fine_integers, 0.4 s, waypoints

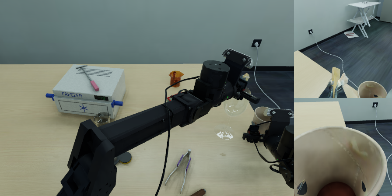R 444 -375 68, 95 -12 -29, -12 -99 1, 63. L 464 -258 251, 62 -77 -12, -78 -63 0, 5. Camera -34 30 605, 76 0 -65, -1 -100 0
44439,-37502,6823,24588,-1411,18223,6320,46357,-25755,25134,18041,-8592,16005,530

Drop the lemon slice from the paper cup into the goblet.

45372,-37424,4681,24419,-1727,18395,5676,46636,-25561,26117,17861,-8299,16351,0
